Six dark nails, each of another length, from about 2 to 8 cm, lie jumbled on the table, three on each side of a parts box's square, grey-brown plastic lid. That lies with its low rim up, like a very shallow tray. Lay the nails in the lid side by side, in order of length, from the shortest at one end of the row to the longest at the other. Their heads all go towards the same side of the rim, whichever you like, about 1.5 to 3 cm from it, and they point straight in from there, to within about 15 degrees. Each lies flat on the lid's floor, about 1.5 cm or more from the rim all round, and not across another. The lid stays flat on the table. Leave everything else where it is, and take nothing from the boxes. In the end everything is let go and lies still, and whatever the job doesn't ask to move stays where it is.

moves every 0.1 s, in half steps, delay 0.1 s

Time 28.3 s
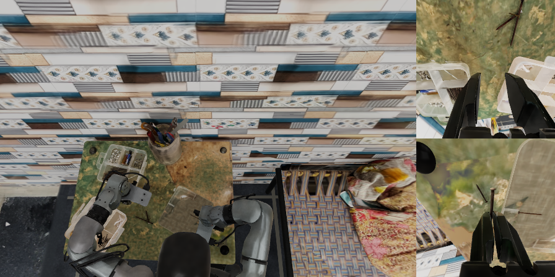C564 R502775296500600499405500532003e530699292 L428758320502600502466502406029e414704273

R461500506502456500499
R463500504502456500499
R465500504500456500499
R467500504500456498499
R469500505502458498499
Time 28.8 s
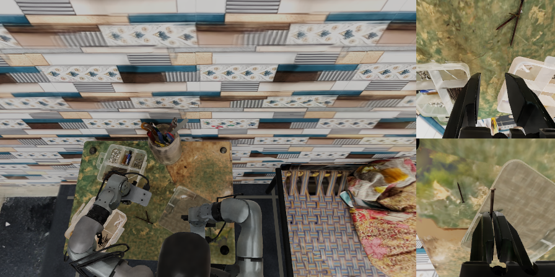C564 R493776297499600499400499499003e523700292 L428758320502600502466502406029e414704273

R473502505502458500499e478514499
R473502505502458500499e480514500
R477504505502456500499
R480506502500456500499
R483508504500456500499
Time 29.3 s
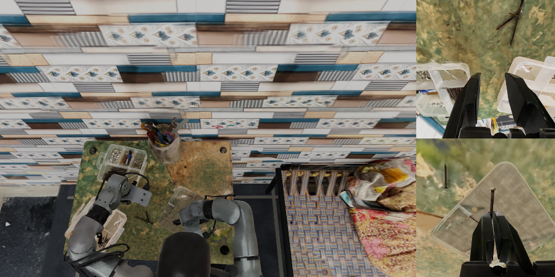C564 R486776299500600500406499466003e517702292 L428758320502600502466502406029e414704273

R483508504500458500499
R491506505502472498499
R495506506502472498499
R493506505502466500499
R493508505502460500499
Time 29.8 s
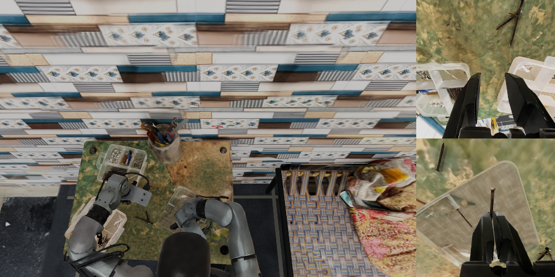C564 R482777299499600499419499442003e512703291 L428758320502600502466502406029e414704273

R495508506502458498499
R497506506502456498499
R499506508502456498499
R503504508502458498499
R503504506502458498499
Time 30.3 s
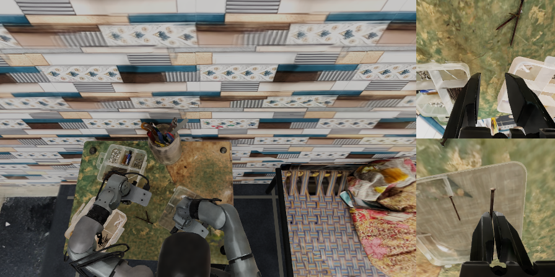C564 R479778300498600499442498419003e507704290 L428758320502600502466502406029e414704273

R503502506502472498499e498506500
R504502504500486498499e500508500
R504502502
R505502507
R504502502
